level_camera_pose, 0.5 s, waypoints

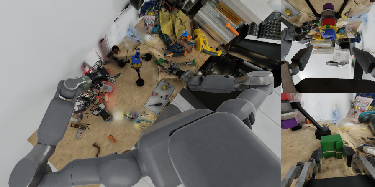R 156 1070 364, -76 25 59, 61 0 79, 43. L -136 829 254, 65 56 52, -60 -5 80, 87. Camera 1094, 0 99 12, 100 0 0
R539767341424525559561500579043 L466707313565556552440495580087

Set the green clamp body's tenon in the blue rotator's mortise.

R538758341423527557559497581000 L466707313565556552440495580088
